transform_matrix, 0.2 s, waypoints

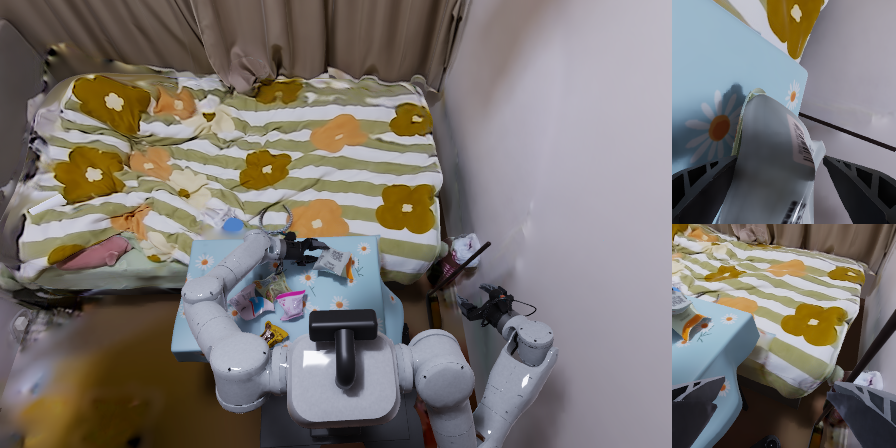R 250 -413 241, 75 31 -58, 37 -93 -2, 79. L 460 38 75, 11 -87 -48, 21 -46 87, 61. Camera -113 29 1383, 47 -3 -88, -3 -100 2
right matrix: 0.544 0.369 0.754 0.250 0.203 -0.929 0.309 -0.413 0.814 -0.015 -0.580 0.241; gripper: 0.079
left matrix: 0.973 0.206 0.107 0.460 0.192 -0.455 -0.869 0.038 -0.130 0.866 -0.482 0.075; gripper: 0.061

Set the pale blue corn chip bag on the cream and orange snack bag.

left matrix: 0.975 0.198 0.102 0.462 0.184 -0.456 -0.871 0.038 -0.126 0.868 -0.481 0.073; gripper: 0.058
